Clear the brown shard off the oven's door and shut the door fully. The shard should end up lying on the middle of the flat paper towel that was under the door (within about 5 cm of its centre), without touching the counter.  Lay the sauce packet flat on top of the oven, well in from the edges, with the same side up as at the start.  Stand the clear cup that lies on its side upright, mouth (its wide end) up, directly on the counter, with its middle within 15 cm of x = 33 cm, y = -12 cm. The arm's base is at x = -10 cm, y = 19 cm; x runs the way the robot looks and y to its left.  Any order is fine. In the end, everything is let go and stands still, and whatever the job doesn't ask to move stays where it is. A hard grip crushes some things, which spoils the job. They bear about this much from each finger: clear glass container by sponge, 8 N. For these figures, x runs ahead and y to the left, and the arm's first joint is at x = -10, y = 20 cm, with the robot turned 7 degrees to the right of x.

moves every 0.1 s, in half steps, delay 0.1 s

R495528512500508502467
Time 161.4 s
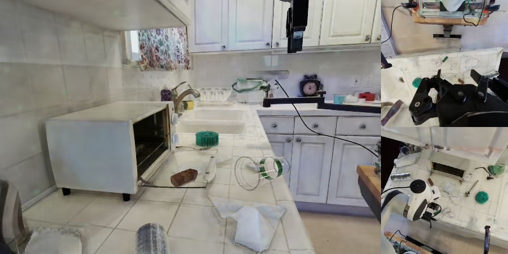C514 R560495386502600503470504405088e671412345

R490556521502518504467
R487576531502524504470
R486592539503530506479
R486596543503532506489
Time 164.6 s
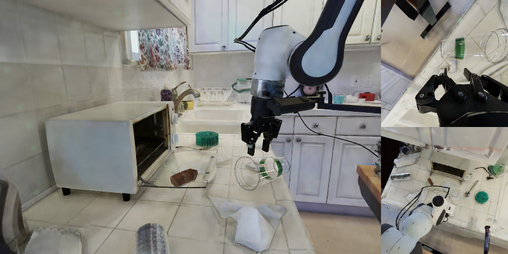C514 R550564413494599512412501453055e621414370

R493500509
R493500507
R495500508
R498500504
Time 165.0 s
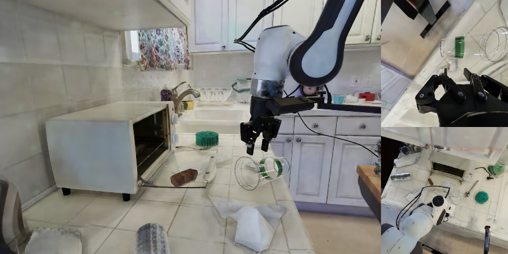C514 R550563413494599513412500453055e621414370

hold
hold
hold
R502522498498500500495
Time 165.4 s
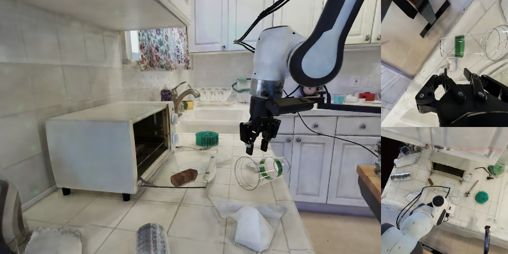C514 R549564414494599513412500453055e620414371

R503540494496500500495
R505548494496500498495
R505550494
R502544496496498498500
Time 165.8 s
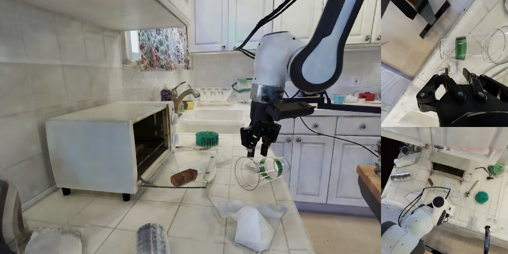C514 R550569413494599511412500453050e617416373

R500536496
R498528496
R498522498
R498520498
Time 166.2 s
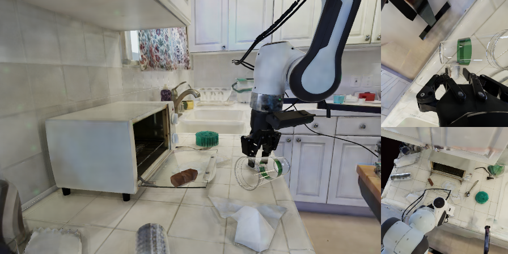C514 R550574412495599510412500453050e613418376

R498520498
R498520498
R498516498
R498510498
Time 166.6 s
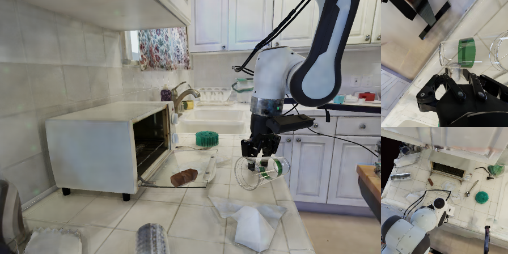C514 R551577412494599510412500452050e611420377

R498504498
hold
hold
hold
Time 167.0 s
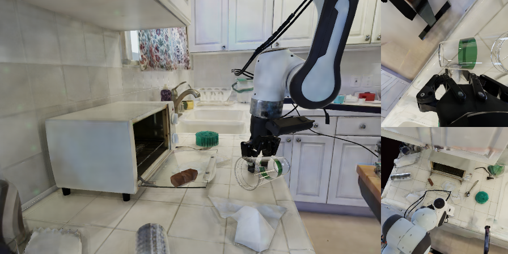C514 R550577412494599510412500452050e610420377

hold
R502500500500500500460
R502500500500500500460
R502500500500500500460
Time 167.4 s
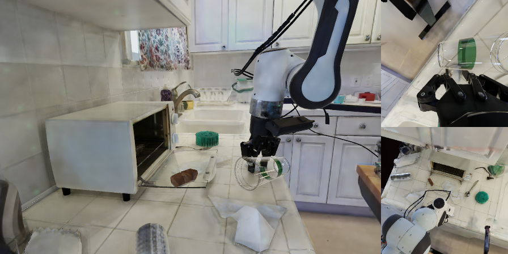C514 R550577412494599510412500452038e610420377

R502500498500500500461
R502500498500500500462
R502500498500500500462
hold
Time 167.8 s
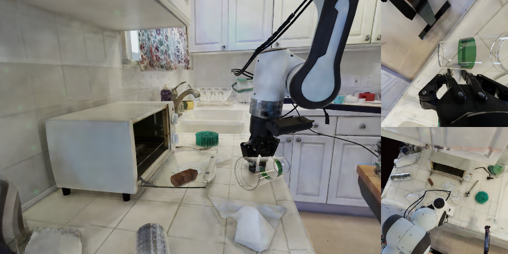C514 R550577412494599510412500452038e610420376

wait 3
R500474500504500502490
R496448500508500503490
R494422499512500505490
R494402497511500507490
R505420494508500505490
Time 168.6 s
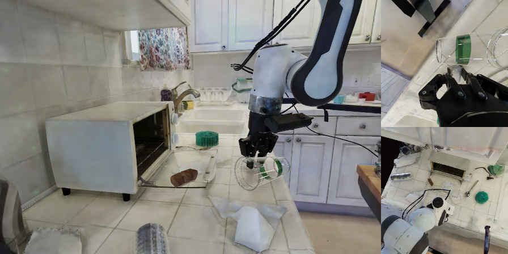C514 R547571413491599515412499452038e613418374

R512444495
R518468496
R518484496
R516490497
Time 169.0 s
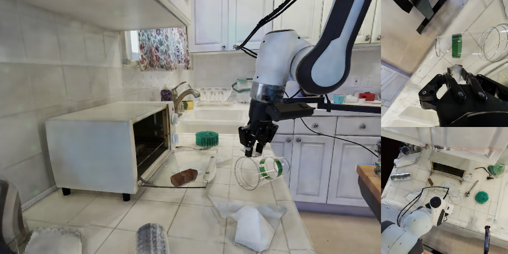C514 R547565413489598516412498452038e618415371

R514490497
R510490499
R506490499
R504492498
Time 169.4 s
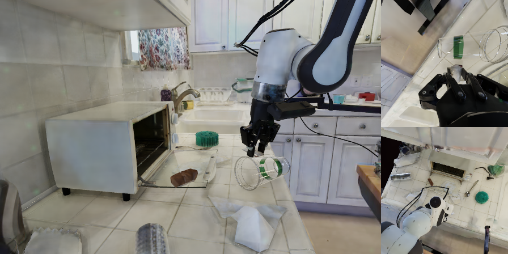C514 R549564413491598516412499452038e619414370

R502496498
hold
hold
hold
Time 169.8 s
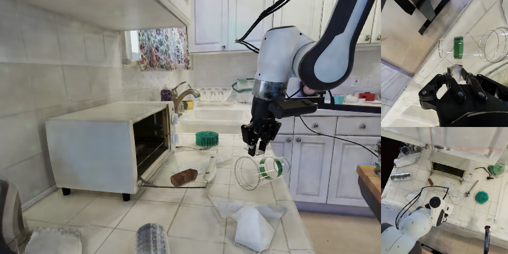C514 R549564412491598516412500452038e621414369

hold
R498502502
R498504502
R498502502
R498502502
R498502502
R498502502
R498502502
R498502502
R498502502
R498502502
R498502502
R472464501502488500490
R444426501504478502490
R421390503506470505490
R413366502506466505490
R411360502507464507490
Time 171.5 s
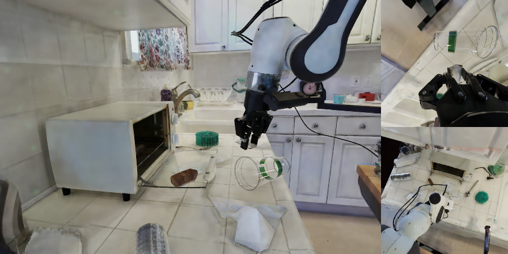C514 R541556413488598517418500443038e623413367

R412364500507464507490
R408380496509462511490
R402394491509462511490
R403418489509466513490
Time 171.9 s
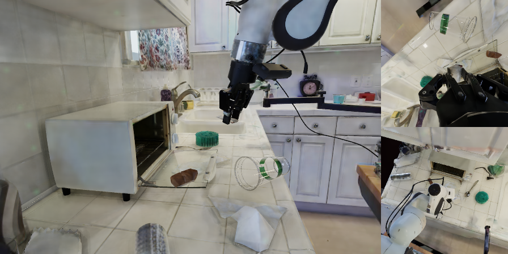C514 R525535413478596519433499426038e629410363

R405434487509468515490
R415448490507474515490
R410460492509474517490
R400466493508474521490
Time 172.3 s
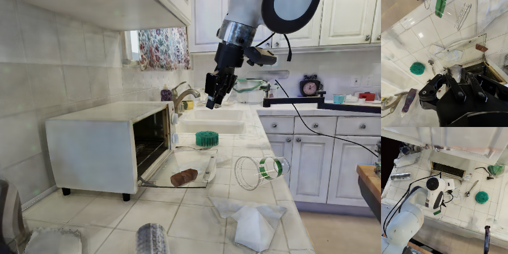C514 R513525412469593520445500417038e628411362

R398472493508474521490
R392478494508474523490
R390478496510474523490
R392480496510476523490
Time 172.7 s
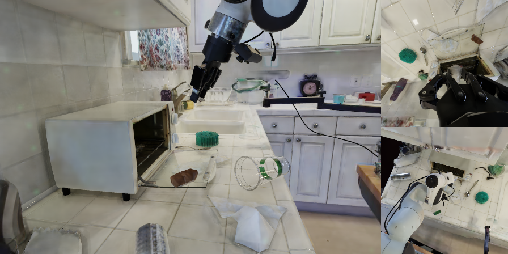C514 R502521411459589520455499411038e624412363

R388484500510478523490
R385488504508480521490
R387492508506482521490
R386498516506486519490
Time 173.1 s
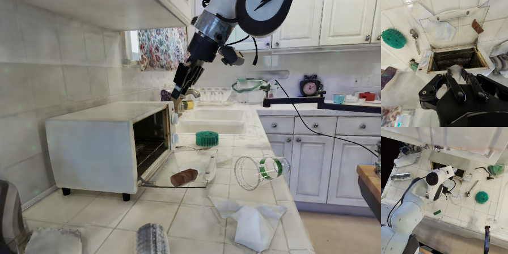C514 R488518410449584519466500406038e617414366

R384504522505490516490
R381506526505492516490
R408506522503494512490
R412510522501496512490
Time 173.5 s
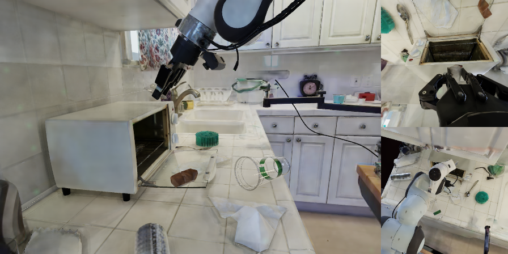C514 R473519412442580518472501404038e608420370

R418510521501496512490
R420508521501498512490
R424508519501498510490
R436506514501498510490
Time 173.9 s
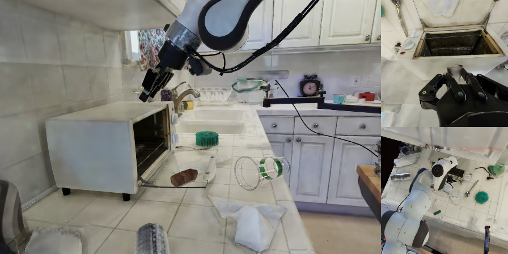C514 R464520415440578517473501404038e601425373

R447510511499498508490
R455512506499498506490
R461512507
R467512507
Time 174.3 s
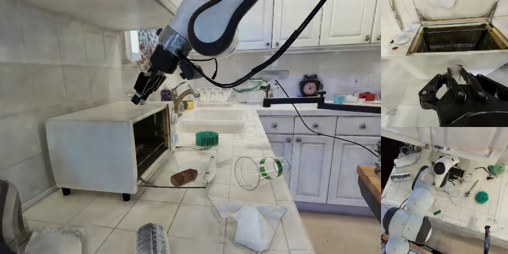C514 R459522416439577517474500403038e597428375

R469512507
R471512505
R472512503
R476508502
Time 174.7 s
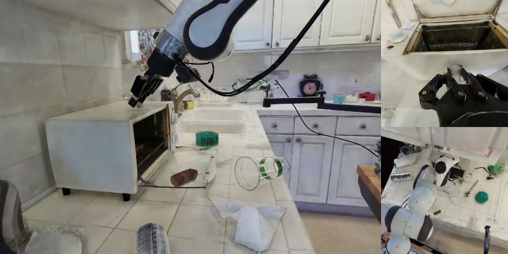C514 R457524417438577517474500403038e595430376

R480508500
R484508499
R488508497
R488508497
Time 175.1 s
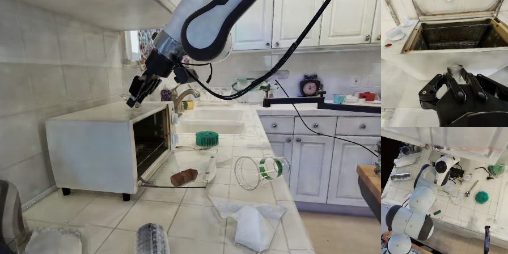C514 R456524417438577517474500403038e594431376

R488508497
R490508497
R492508497
R496508498
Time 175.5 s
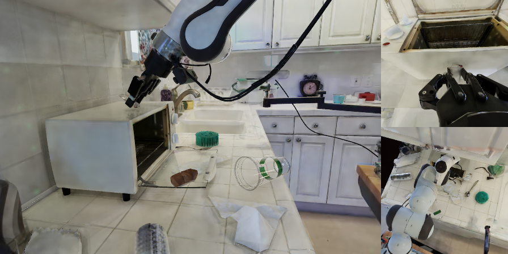C514 R455524417437576517474500403038e594432376

R498508498
R500508498
R502508498
R502508498
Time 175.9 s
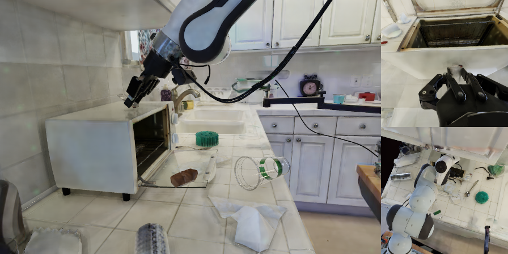C514 R454524417437576517474500403038e593432376

R504508498498500498518
R504508498498500498518
R504508498498500498518
R504502498498500498512
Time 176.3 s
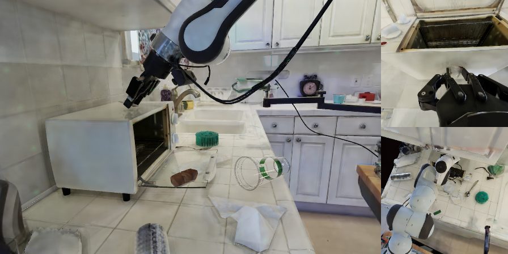C514 R454526417437576516475500403052e593432376

R502492502
R502486502
R504486502
R504490502
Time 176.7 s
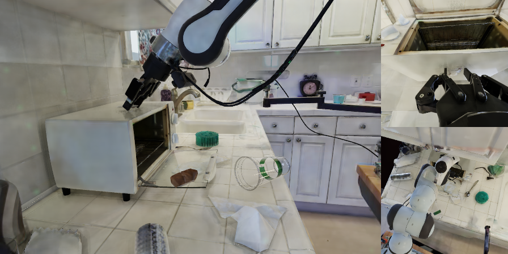C514 R454526417437576516475499403056e593433377

R506492501
R508494499
R508496499
R506498499
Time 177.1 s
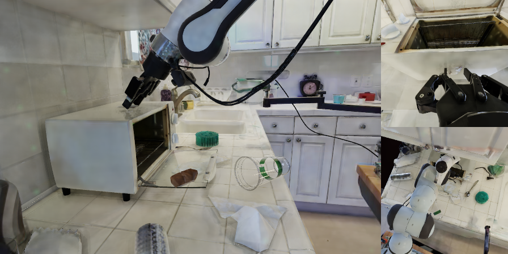C514 R454525417437576516474499403056e593433377

R533488491
R558476483
R562476481
R583484475501500494500
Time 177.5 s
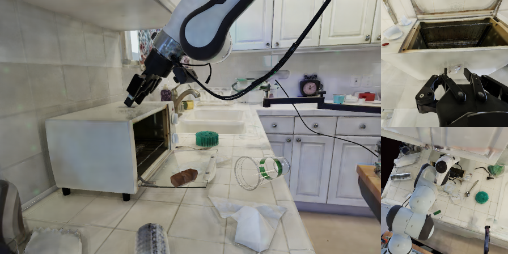C514 R457523416438577516475499403056e596430376

R595494468499502492500
R608506463499502490500
R587506472499502492500
R587510468499498492500
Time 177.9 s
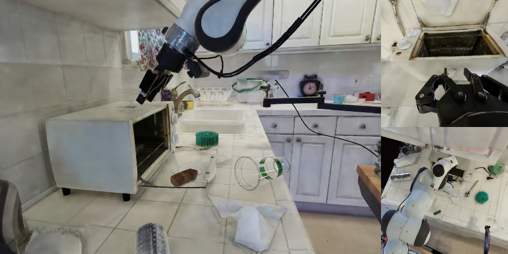C514 R468522412441579515475500403056e603424373

R588514464501496490500
R584518463501494490500
R581526453503488484500
R577532445506480480500
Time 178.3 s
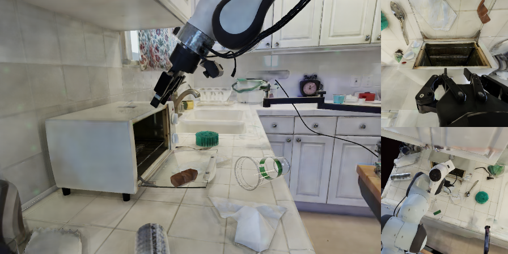C514 R477524407444582514478501403056e608420371

R556524459505484484500
R546530454509478485500
R541538449512472481500
R538550439516464477500
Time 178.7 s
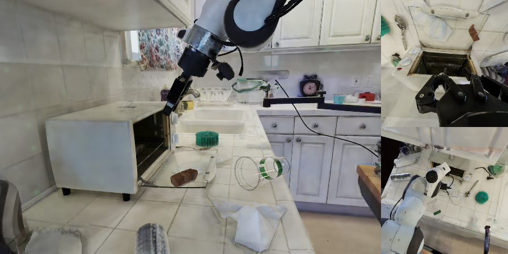C514 R485529400451587510488505401056e611418368

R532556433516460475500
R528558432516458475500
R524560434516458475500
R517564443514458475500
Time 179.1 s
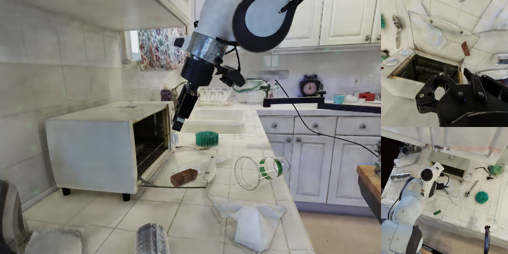C514 R491538388463593507513512402056e610418367

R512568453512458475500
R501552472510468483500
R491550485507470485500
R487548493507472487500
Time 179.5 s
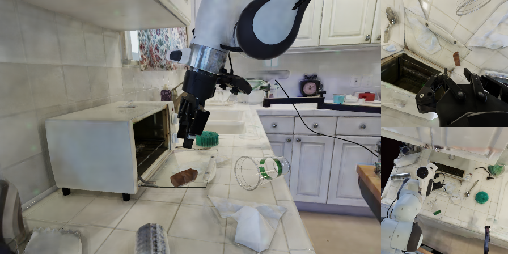C514 R495546381473596505532514406056e608419367

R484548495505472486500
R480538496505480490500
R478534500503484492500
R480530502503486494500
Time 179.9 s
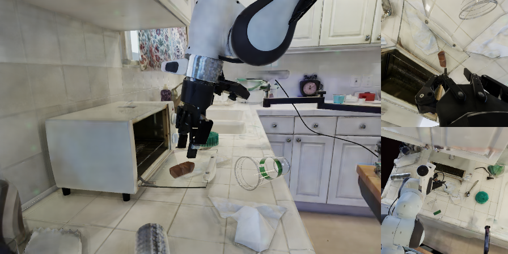C514 R496550379479598503543512411056e605421368

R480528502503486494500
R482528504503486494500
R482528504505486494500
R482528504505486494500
